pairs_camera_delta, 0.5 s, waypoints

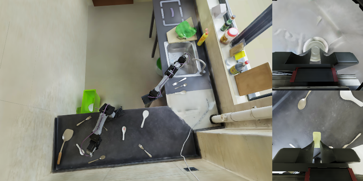R -360 494 1408, -16 58 80, -91 -40 10, 20. L 576 -364 1927, 43 -35 83, 79 60 -16, 33. Camera 1632, 0 -26 -97

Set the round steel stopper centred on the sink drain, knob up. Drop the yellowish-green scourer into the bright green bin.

R: position x=-67 y=-41 z=+17 rotation rx=+0.1 ry=+2.4 rz=+9.4 grip=-2 | L: position x=+1 y=-1 z=+3 rotation rx=+0.4 ry=+0.4 rz=-0.5 grip=-33
